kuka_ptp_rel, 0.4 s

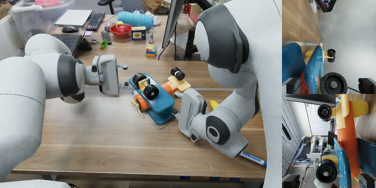R joints 25 34 -20 -142 148 88 -33, 530 -102 117, 75 66 2, 2 0 -100, 78. L joints 7 69 -1 -66 -85 85 90, 711 108 116, -2 -100 2, 0 2 100, 78. Camera -151 19 736, 77 2 -64, 2 -100 0

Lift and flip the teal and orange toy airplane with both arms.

R: PTP_REL {A1 -1.35, A2 0.60, A3 2.44, A4 2.58, A5 0.59, A6 2.21, A7 -0.17}
L: PTP_REL {A1 -1.00, A2 -0.04, A3 -0.59, A4 -0.13, A5 -0.45, A6 1.27, A7 0.03}
